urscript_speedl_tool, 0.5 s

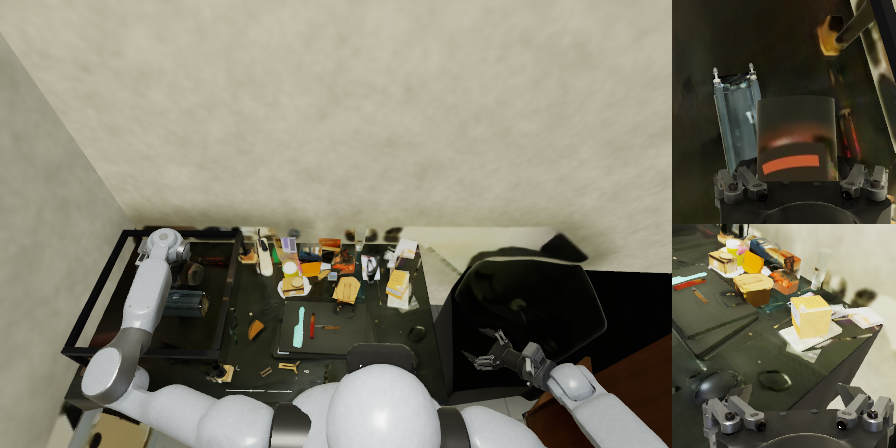R 420 1064 417, -49 61 62, 70 -16 70, 89. L -536 1072 666, -21 93 30, 21 -25 94, 79. Camera 1276, 0 77 64, 100 0 0

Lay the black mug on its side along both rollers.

speedl(in_tool([0.000, 0.000, 0.000, 0.00, 0.00, 0.00]), a=5) # right
rq_move(0) # right
speedl(in_tool([0.058, -0.110, 0.144, 0.27, -0.10, -0.31]), a=5) # left
rq_move(109) # left
